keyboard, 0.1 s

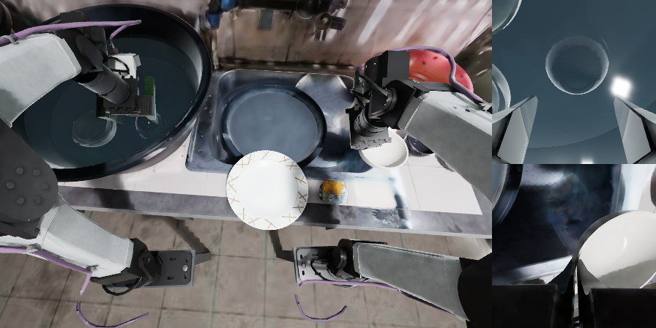R 312 461 251, 35 88 34, 94 -34 -7, 2. L -292 467 333, 1 95 33, 100 -1 2, 87. Camera 752, 1 92 39, 100 -2 0

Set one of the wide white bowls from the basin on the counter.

R> d13 s9 x2
